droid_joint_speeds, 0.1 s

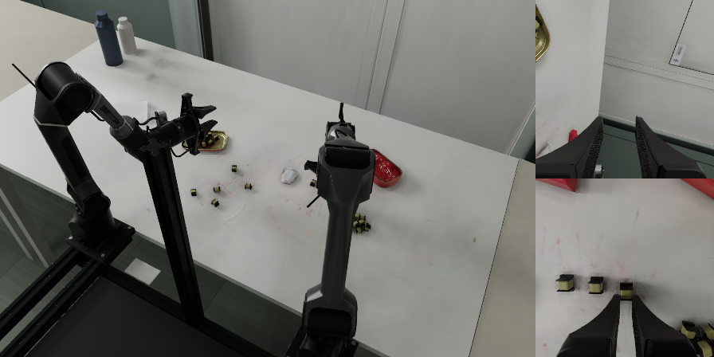R joints 23 121 -83 -3 51 22, 397 -147 23, 11 1 -99, 2 -100 0, 12. L joints -22 88 -16 -10 -58 -101, 357 205 168, 97 -19 -17, 20 15 97, 33. Camera -400 -388 925, 60 33 -72, 49 -87 0

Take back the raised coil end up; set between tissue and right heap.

[0.00, 0.00, -0.02, 0.00, 0.02, 0.00, 0.94, 0.00, 0.00, 0.00, 0.00, 0.00, 0.00, 0.66]
